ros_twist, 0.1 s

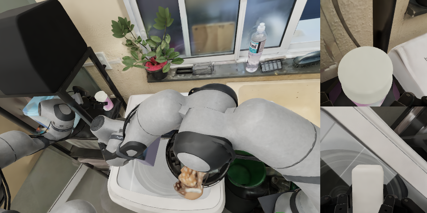R 427 276 178, 10 -2 -99, 93 36 9, 50. L 762 403 290, 51 -56 -65, -74 -68 1, 88. Camera -18 -19 998, 65 8 -76, -16 -96 -23

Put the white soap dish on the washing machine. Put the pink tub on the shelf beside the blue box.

right_twist: {linear: {x: 0.000, y: 0.000, z: 0.000}, angular: {x: 0.01, y: -0.02, z: 0.01}}
right_gripper: {position: 0.066}
left_twist: {linear: {x: 0.000, y: 0.000, z: 0.000}, angular: {x: 0.00, y: 0.00, z: 0.00}}
left_gripper: {position: 0.088}
